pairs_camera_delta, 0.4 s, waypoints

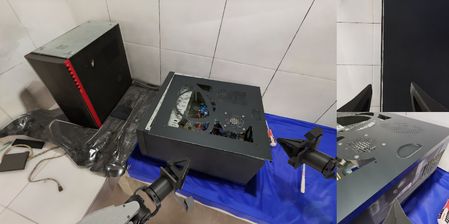R 412 106 611, -45 -38 81, 88 -36 31, 0. L 61 181 568, 72 -46 52, -2 73 68, 47. Base. Head 14 46. Camera 724, 0 -68 -73

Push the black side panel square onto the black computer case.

R: position x=-21 y=+4 z=+11 rotation rx=-1.1 ry=-0.8 rz=+0.0 | L: position x=+0 y=+0 z=+0 grip=+1 | base forward=+0 left=+0 turn_left=+0.0
